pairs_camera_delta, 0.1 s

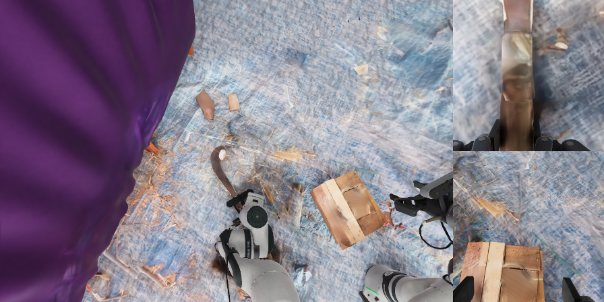R 566 125 858, -20 -21 96, 90 -42 10, 89. L 87 289 1195, -3 22 98, 87 -47 14, 35. Camera 1258, 0 -27 -96

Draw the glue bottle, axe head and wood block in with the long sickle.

L: position x=+42 y=+33 z=-14 rotation rx=-1.5 ry=+0.4 rz=-0.1 grip=-35
